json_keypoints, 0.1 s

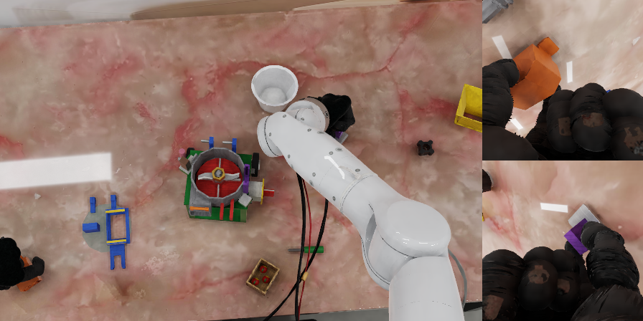R 569 -271 28, -10 -9 -99, -72 69 1, 18, tips 16 -131 195, 10 -163 195, 8 -122 129, 21 -120 123, 32 -118 111. L 327 403 31, -7 -4 -100, 52 -86 0, 47, tips -17 114 192, -15 176 195, -1 122 126, 9 123 120, 18 125 100. Camera 79 -20 1214, 34 -3 -94, -9 -100 0
{"right": {"points": [580.7, -260.0, 147.2, 582.4, -283.7, 28.1, 555.1, -257.8, 28.5], "thumb": [15.6, -131.4, 195.2], "index": [9.9, -162.5, 195.3], "middle": [8.2, -121.7, 129.4], "ring": [21.2, -120.3, 123.2], "little": [31.6, -117.9, 111.2]}, "left": {"points": [335.4, 408.3, 150.2, 344.4, 374.6, 30.6, 309.8, 431.7, 30.5], "thumb": [-16.6, 113.9, 191.6], "index": [-15.2, 175.6, 194.9], "middle": [-0.8, 121.8, 125.6], "ring": [8.8, 122.8, 119.8], "little": [17.8, 124.6, 100.4]}}

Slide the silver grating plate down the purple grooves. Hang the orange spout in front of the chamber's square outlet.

{"right": {"points": [582.4, -258.7, 145.2, 577.9, -276.4, 26.2, 563.4, -262.6, 26.3], "thumb": [19.1, -135.1, 192.6], "index": [11.6, -158.4, 192.9]}, "left": {"points": [333.3, 407.5, 149.8, 338.0, 380.8, 30.2, 311.9, 423.7, 30.2], "thumb": [-12.4, 117.6, 190.4], "index": [-12.2, 171.2, 193.4], "middle": [-0.8, 121.8, 125.5], "ring": [8.8, 122.9, 119.7]}}
